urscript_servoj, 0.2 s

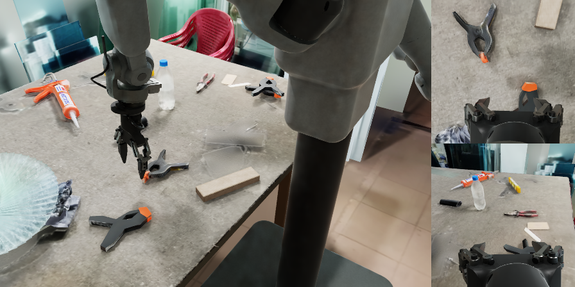R joints 83 -75 -86 116 5 -30 -78, 295 -452 225, 76 30 -58, 36 -93 -2, 89. L joints 118 65 -37 -110 -50 18 20, 371 304 130, 2 10 -99, -97 24 0, 87. Camera -266 825 772, 48 -66 -58, -81 -58 0
servoj([1.4507, -1.3016, -1.5023, 2.0274, 0.0841, -0.5290, -1.3577]) # right
rq_move(0) # right
servoj([2.0539, 1.1292, -0.6543, -1.9230, -0.8740, 0.3198, 0.3576]) # left
rq_move(7) # left

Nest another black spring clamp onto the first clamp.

servoj([2.0873, 1.1008, -0.5903, -1.9225, -0.8038, 0.3038, 0.3012]) # left
